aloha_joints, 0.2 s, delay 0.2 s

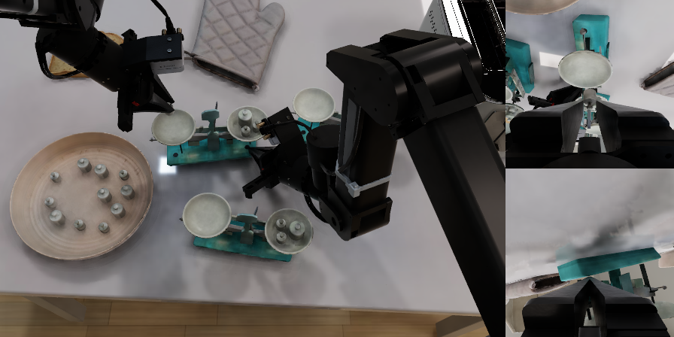R joints 21 160 55 78 -21 1, 398 -18 30, 62 64 -45, -61 76 22, 0. L joints -6 129 86 -39 37 80, 415 114 153, 1 -57 -82, 100 5 -2, 14. Camera 3 4 711, 47 -3 -88, -4 -100 1
[-0.109, 2.246, 1.497, -0.679, 0.641, 1.397, 0.17, 0.368, 2.785, 0.957, 1.355, -0.369, 0.011, 0.00]

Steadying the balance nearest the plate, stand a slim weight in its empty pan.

[-0.124, 2.330, 1.496, -0.566, 0.644, 1.368, 0.10, 0.367, 2.793, 0.952, 1.310, -0.357, 0.011, 0.00]
